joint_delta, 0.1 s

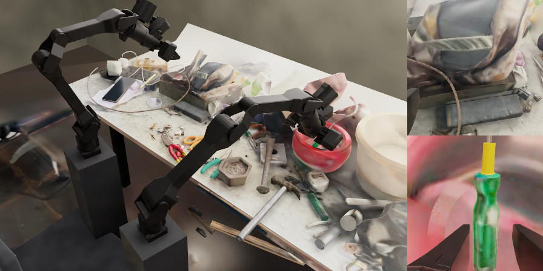R joints -6 145 133 -44 -7 -6, 618 -266 79, 56 6 -82, 5 -100 -4, 26. L joints 0 70 73 -43 0 0, 354 220 282, 76 0 -65, 0 -100 0, 86. Camera -316 -891 872, 48 65 -59, 81 -59 0

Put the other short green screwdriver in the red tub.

R500500500500500500501
